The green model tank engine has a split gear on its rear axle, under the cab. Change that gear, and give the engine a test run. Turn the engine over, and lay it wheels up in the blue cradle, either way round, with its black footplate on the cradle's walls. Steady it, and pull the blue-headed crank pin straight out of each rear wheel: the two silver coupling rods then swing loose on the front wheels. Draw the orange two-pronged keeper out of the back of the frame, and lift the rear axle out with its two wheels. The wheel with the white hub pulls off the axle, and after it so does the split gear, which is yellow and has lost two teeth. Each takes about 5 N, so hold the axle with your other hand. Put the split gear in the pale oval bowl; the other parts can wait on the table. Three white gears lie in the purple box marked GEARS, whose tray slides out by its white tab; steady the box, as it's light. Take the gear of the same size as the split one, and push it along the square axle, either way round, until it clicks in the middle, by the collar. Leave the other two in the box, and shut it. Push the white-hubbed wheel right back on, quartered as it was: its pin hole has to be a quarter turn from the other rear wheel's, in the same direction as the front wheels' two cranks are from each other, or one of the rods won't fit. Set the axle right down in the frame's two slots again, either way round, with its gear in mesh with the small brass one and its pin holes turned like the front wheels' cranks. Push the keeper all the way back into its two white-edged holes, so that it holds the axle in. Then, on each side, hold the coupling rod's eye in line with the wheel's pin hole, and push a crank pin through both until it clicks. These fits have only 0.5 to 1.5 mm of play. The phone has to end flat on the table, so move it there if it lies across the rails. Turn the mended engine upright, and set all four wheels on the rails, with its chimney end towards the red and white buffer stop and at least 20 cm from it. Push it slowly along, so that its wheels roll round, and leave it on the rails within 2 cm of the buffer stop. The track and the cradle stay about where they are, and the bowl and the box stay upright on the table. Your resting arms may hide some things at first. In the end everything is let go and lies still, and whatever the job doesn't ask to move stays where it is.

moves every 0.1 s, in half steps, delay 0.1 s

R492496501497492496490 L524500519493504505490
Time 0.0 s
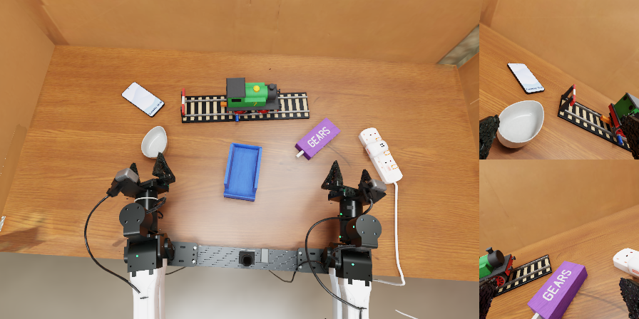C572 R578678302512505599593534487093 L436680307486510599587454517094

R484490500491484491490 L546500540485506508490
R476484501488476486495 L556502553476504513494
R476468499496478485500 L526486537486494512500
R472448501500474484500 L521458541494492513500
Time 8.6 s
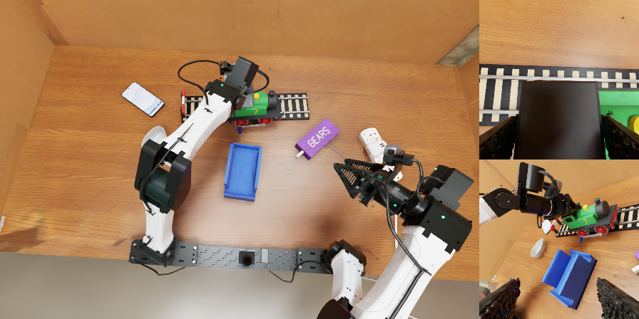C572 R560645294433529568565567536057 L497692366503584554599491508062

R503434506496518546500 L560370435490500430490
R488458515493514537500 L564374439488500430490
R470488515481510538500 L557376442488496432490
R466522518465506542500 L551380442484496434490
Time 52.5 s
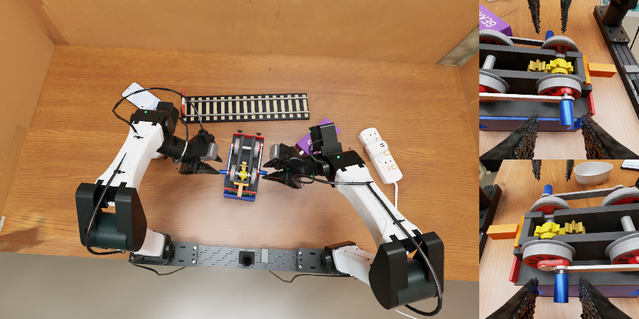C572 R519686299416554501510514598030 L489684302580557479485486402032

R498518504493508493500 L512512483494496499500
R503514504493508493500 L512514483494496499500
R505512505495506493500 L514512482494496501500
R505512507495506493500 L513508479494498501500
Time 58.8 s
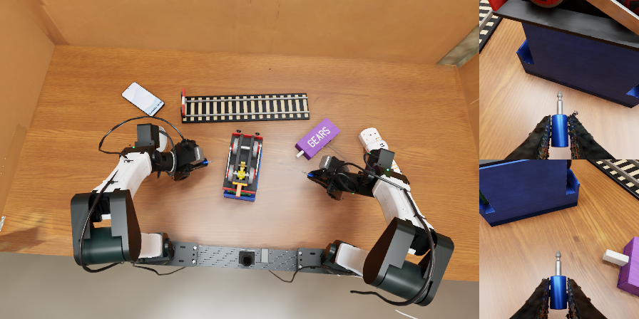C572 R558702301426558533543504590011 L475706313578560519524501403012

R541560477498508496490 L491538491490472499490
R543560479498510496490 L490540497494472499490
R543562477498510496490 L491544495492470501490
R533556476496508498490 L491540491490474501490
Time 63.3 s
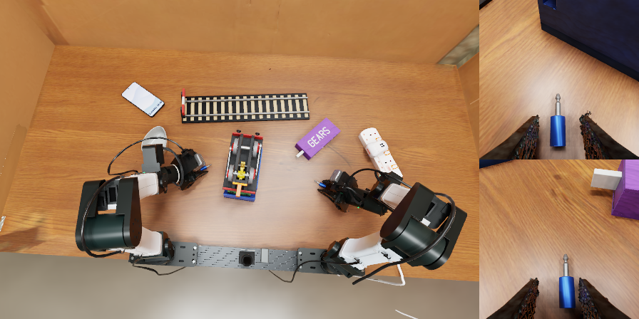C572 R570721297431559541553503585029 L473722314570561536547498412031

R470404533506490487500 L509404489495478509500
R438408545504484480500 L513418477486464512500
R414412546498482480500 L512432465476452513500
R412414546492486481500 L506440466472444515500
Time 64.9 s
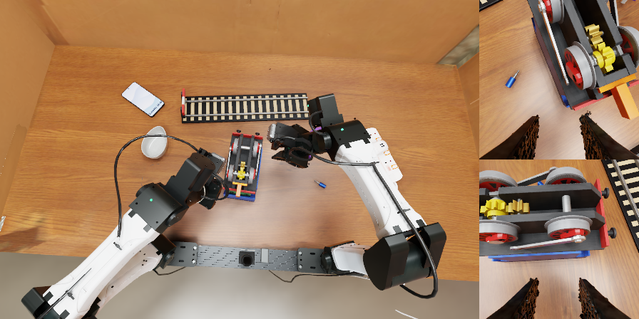C572 R526680312441580509519502598029 L485683292531587539587491452031

R437448535501488488500 L530470484489456511500
R454472529503492490500 L536472488493452509500
R473496523505498495500 L539478493495454507500
R486510514 L535484494497458508500
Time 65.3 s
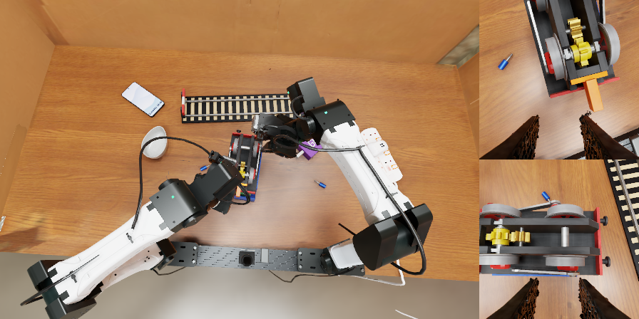C572 R517675316444583504513504599029 L492679287520592534593493463031

R488510515 L526486499497462506500
R491512509 L520488502500466504500
R495512505 L515496506502472504500
R498510502 L511506505503478504500
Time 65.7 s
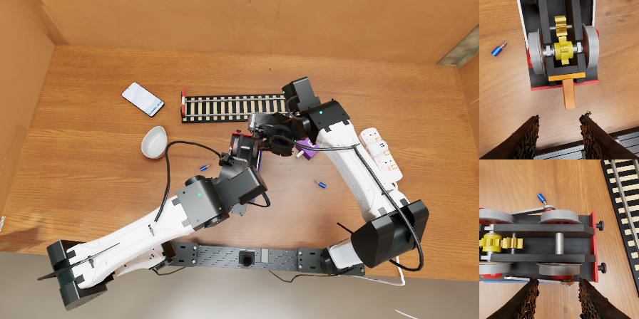C572 R516676317444583506513501599029 L498677284514594532597494476031

R500510500 L505510507503482506500
R500510500 L503510506503484506500
R500510500 L505510509503486506500
R500510500 L507510509503488506500
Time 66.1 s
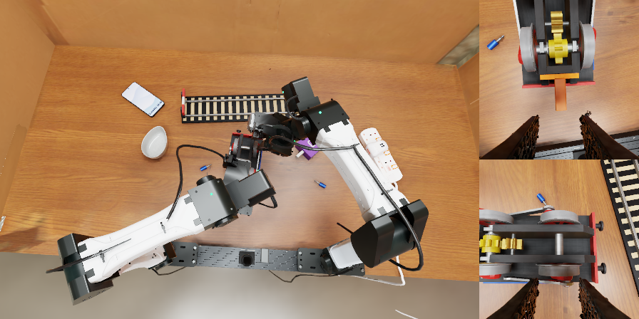C572 R515676317445583506513502599029 L500679284511595531598495482031

R500508500 L505508509505488505500
R500506500 L501504508505490505500
L499500510508492503500
L497500512507492505500
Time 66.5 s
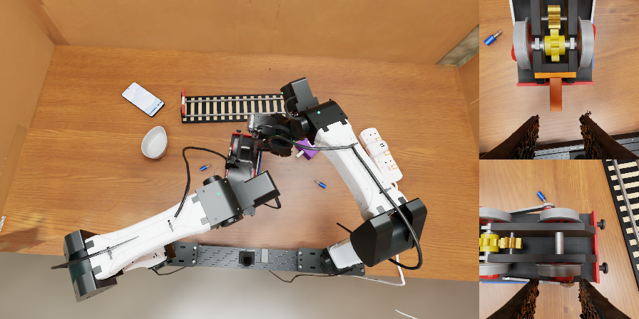C572 R515677317445584506513502599029 L501680283509595530599495484031

L497500512507494505500
L497500512507494505500
L497498512505494505500
L497498510506496503500
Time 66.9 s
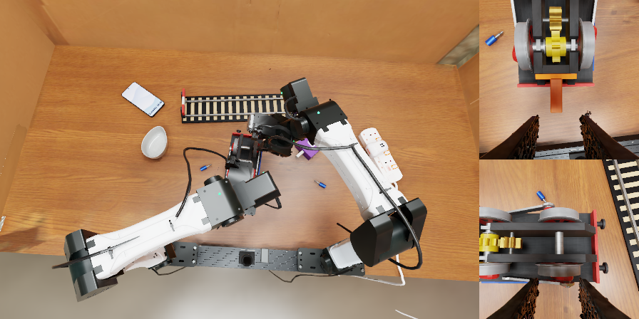C572 R515677317446584506513502599029 L501680284508595531599496486031

L497498506
L498500504
L498500500
hold
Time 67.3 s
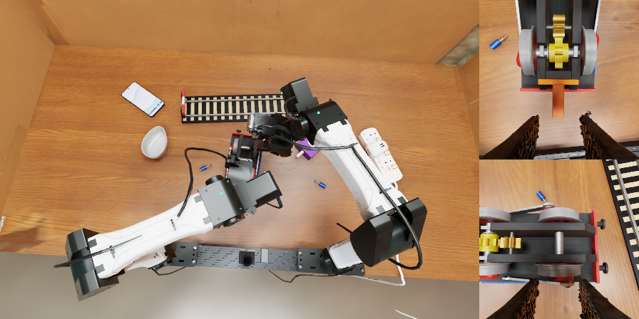C572 R515677317446584506513502599029 L501680285507594533599497487031

hold
hold
R494506501 L498512500500502502500
R490514501502500502500 L500524502502504504500
R488520499 L497536506501504506500
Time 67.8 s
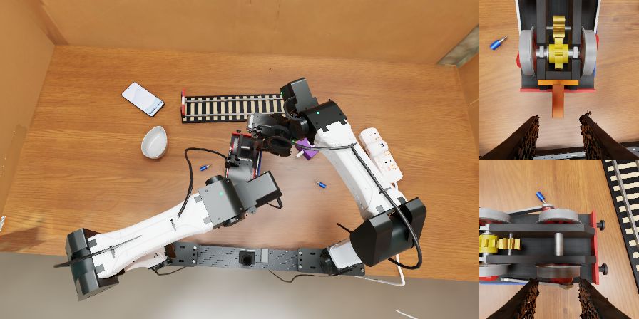C572 R515678318445583506513501599029 L502680285508594534599497487031

R492520497500502504500 L489546505499502510500
R494512499 L485544504497502510500
R498506498 L487540505497502508500
R498500498 L488538503497504508500
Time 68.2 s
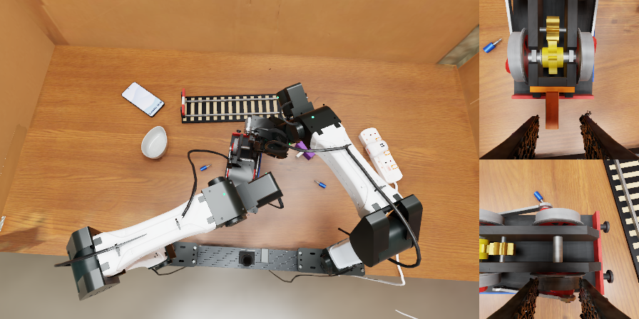C572 R514681318445583507514501599029 L503683286508593535599497487031

R498500498 L486538502495502507500
R498500498 L486538502495502507500
L486534502495502507500
R498502498 L484530500495502507500
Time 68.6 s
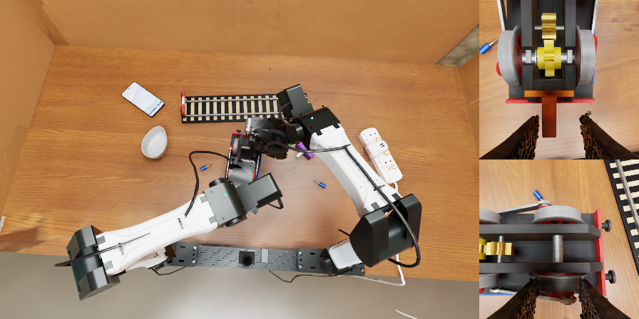C572 R514683318445583507514501599029 L503686287509593535599496486031

R498506498 L484526500495500507500
R498504498 L484522500495500507500
L486522500495500507500
L486522500495500507500
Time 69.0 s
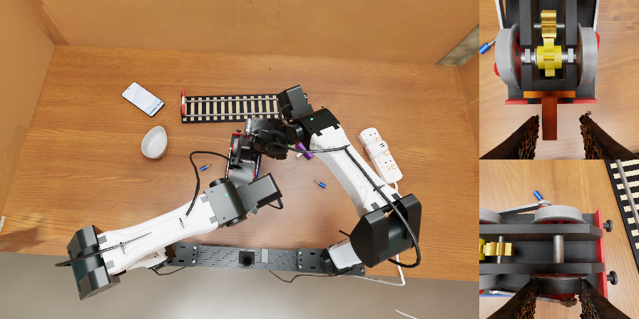C572 R513683318444583507514501599029 L503687286508593535599497485031

L488518501495500505500
L492510499
L498504500
hold
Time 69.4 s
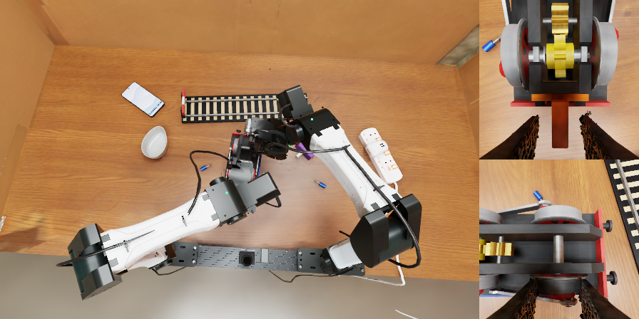C572 R513683318444583507514501599029 L501689287505594534599500486031

hold
hold
hold
hold
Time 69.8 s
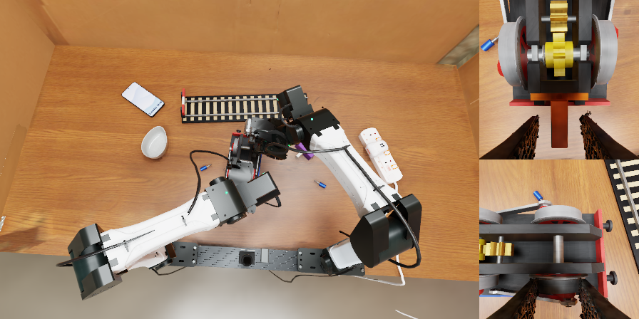C572 R513683318444583507514501599029 L501689287505594533599500485031

L500500500500500500469
L500500500500500500469
L500500500500500500490
L500500500500500500489
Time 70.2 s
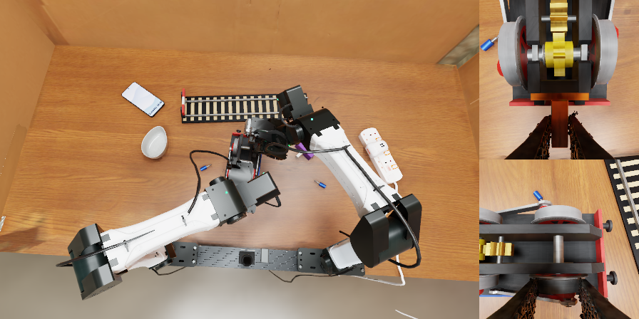C572 R513683318444583507514501599029 L501690287505594533599500485011

L500500500500500500489
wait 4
L499500490
L499500478
L496500469
L495500461
L492498451
L492498447
L494498451
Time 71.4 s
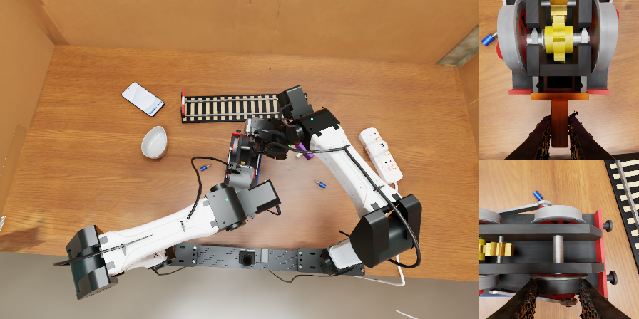C572 R513683318444583507514501599029 L501690283505594534599501486011

L494498463
L494498469
L494498469
L494498467
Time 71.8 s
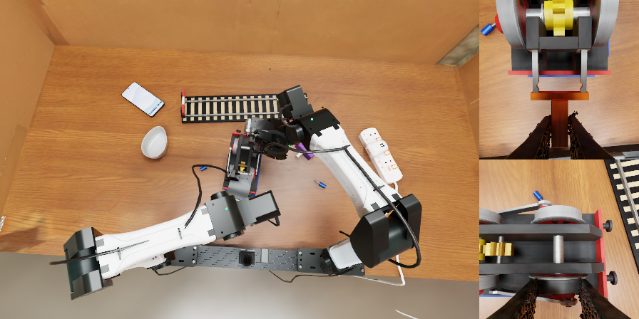C572 R513683318444583507514501599029 L500690279505594534599500486011

L494498467
L494498467
L494498469
L495498475
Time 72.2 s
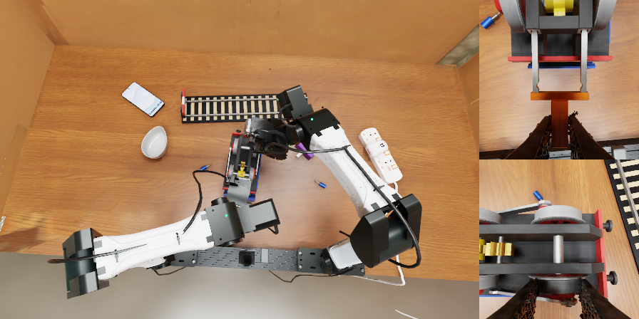C572 R513683318444583507514501599029 L500690276504594534599501486011

L494496483
L497492488
L497490490
L497490490
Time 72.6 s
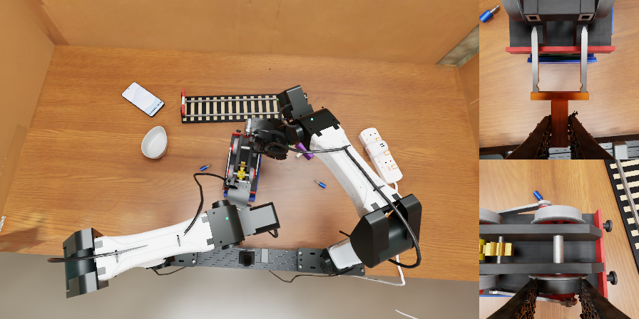C572 R513683318444583507514501599029 L499691274504594533599501486011

L497490492
L499492494
L498496496
hold
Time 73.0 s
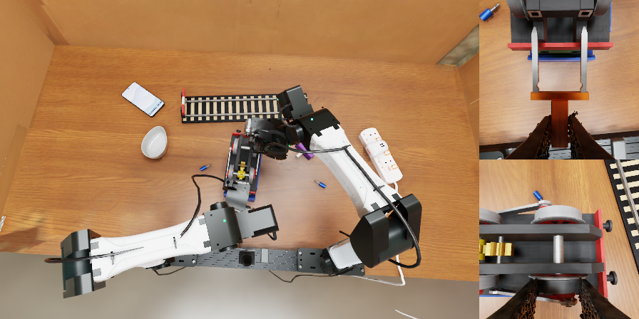C572 R513683318444583507514501599029 L499690273505594533599500486011

hold
hold
hold
R508480499500500500540 L495500489500510502490
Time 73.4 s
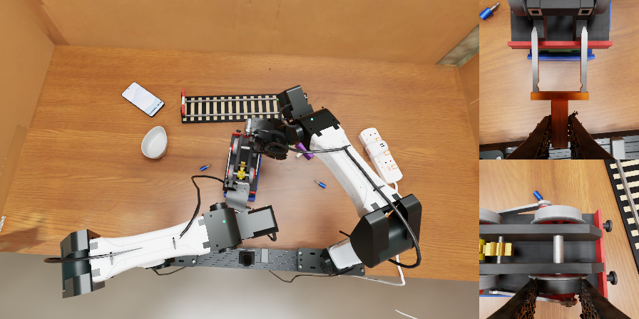C572 R513683318444582507514501599029 L499690273505594533599499486011

R516458500500498500540 L490500479500520502490
R530448506498508500540 L484498482500532500490
R533432524504518500525 L481498492500542500490
R544450534502534500514 L482498496500550502490
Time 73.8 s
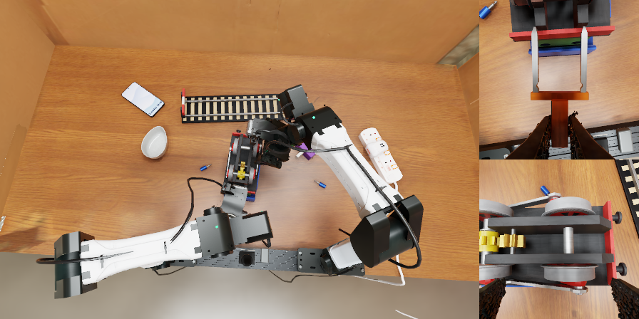C572 R516682316446584503515506599085 L496689270508594533597499477011

R548464536500544500500 L484498498500554502490
R552472536498550498500 L484502500500554504490
R554478533494552497500 L484504498500556504490
R557488527490554497500 L484510498500558504490
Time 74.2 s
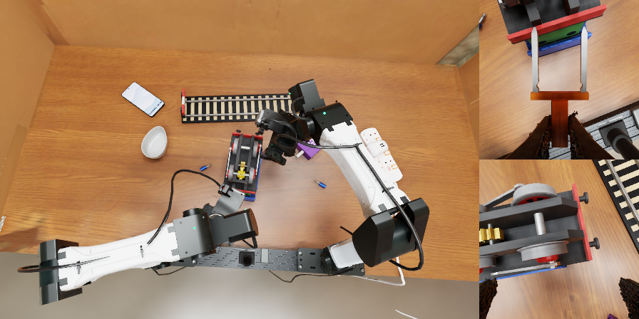C572 R522680320449585510534509593093 L493689269516594530589499455011

R559494527490554497500 L484516496500560502490
R561494526490554497500 L484534496500560502490
R561494526491554495500 L487548494500560502490
R555492525493550495500 L489568495498554504490
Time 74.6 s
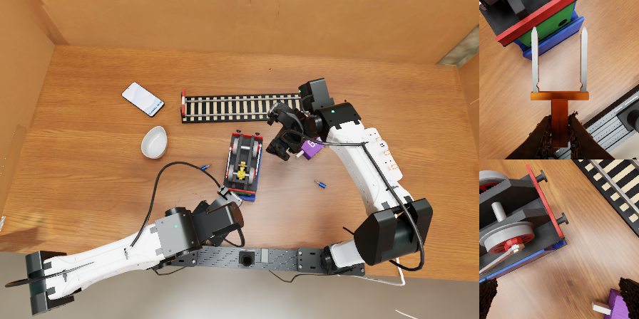C572 R529683324455588516557515581093 L489693269523594525575499434011

R550492522495546495500 L493578493498548504490
R546494520494542497500 L493584493498542504490
R546496520494542497500 L493584493498538502490
R548496522492542497500 L493582495498534500490
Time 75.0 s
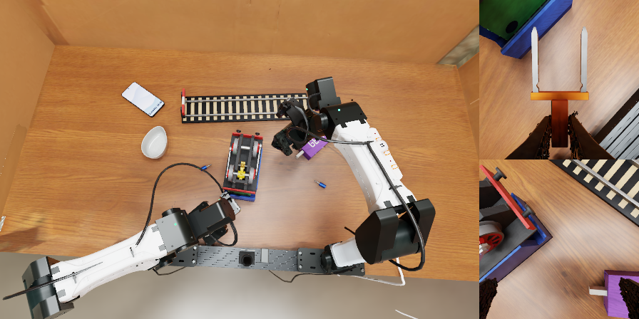C572 R535684327460590520573517566093 L487707269526594520560501420011

R546498520493538495500 L493574493498532500490
R550502522491542495500 L497562494498524502490
R555506527489548495500 L500556496498516502490
R561504530489552495500 L502544498496510502490
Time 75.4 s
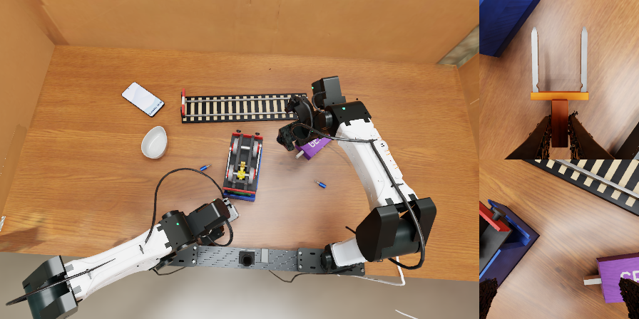C572 R540685330466591522585519550093 L486718268529594518549502413011

R562500534489554493500 L498536498496506502490
R560496535489554493500 L500520498
R562492540491556493500 L502508500
R562490538493556493500 L502504500
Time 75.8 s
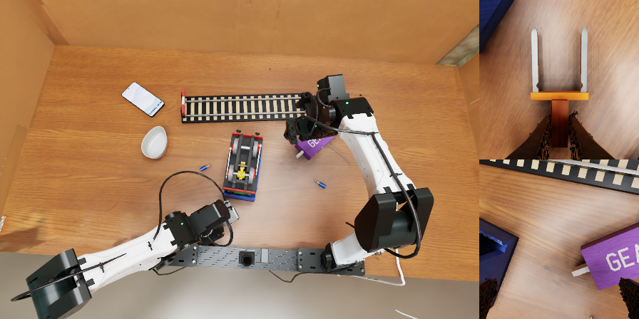C572 R548690333474594521595520525093 L485724268528595517547502412011

R564490538493556493500 L504502500
R564490538493556493500 L504502500
R564492538493556493500 L504502500
R564492536491556493500
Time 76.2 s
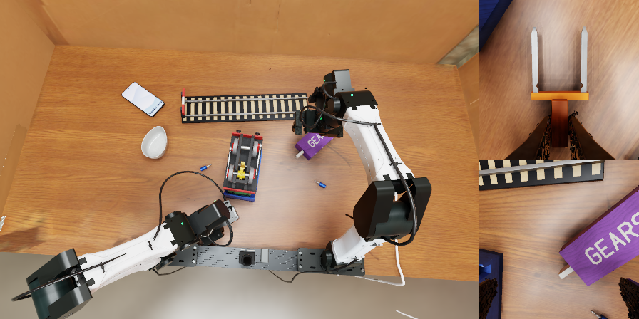C572 R555692337482597519598519498093 L485724268528595516547501412011

R564492536491556491500
R564492536491556491500
R564492536493556491500
R566492534493556491500
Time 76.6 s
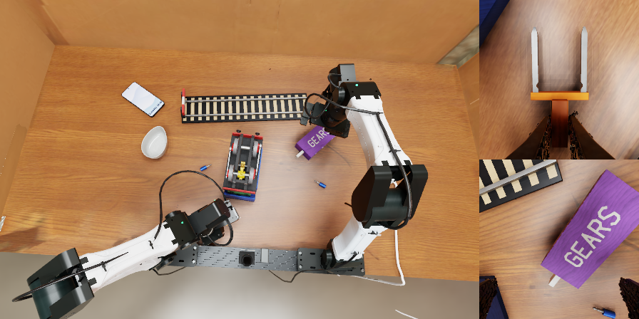C572 R563695341489599513595514471093 L486724268529595515546500411011

R566494534493556489500
R562492534493552489500
R557492531495546491500
R551488528497540492500
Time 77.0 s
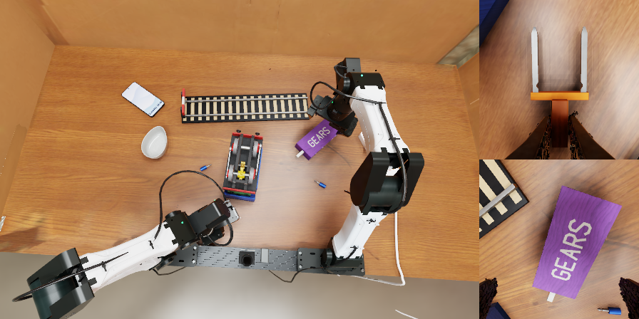C572 R570698345495600508584508447093 L486724268529595515546500411011

R542484521501528492500
R538484519501524492500
R534484516501522492500
R536486518501522492500
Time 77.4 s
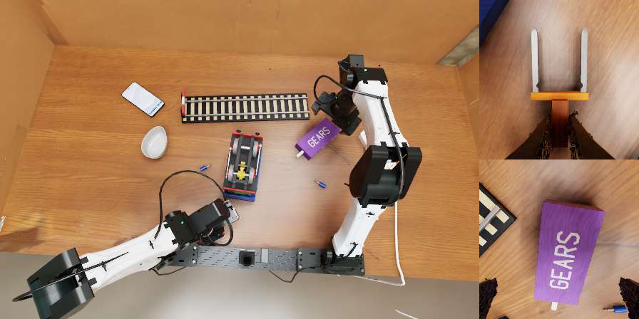C572 R573698347497600505577505436093 L486724268529595515546500411011

R538488519499522492500
R538486517499522494500
R538486517501520492500
R533484514503514492500
